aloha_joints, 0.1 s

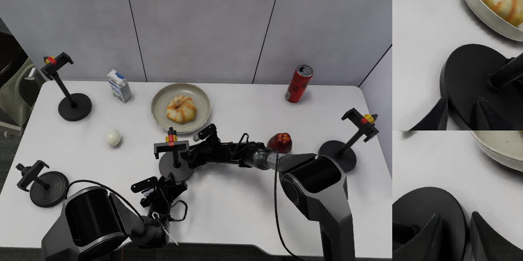R joints 28 132 -72 -74 -35 71, 391 45 24, 27 78 -56, 75 -54 -39, 22. L joints -59 118 -33 -64 -55 -20, 301 102 23, 84 -1 -54, 26 -86 43, 24. Camera -9 -4 846, 51 2 -86, 4 -100 -1
[-1.037, 2.056, -0.575, -1.122, -0.966, -0.352, 0.24, 0.492, 2.295, -1.252, -1.293, -0.606, 1.234, 0.22]

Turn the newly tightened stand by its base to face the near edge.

[-1.090, 1.951, -0.504, -1.163, -0.937, -0.299, 0.22, 0.441, 2.265, -1.261, -1.452, -0.661, 1.355, 0.22]
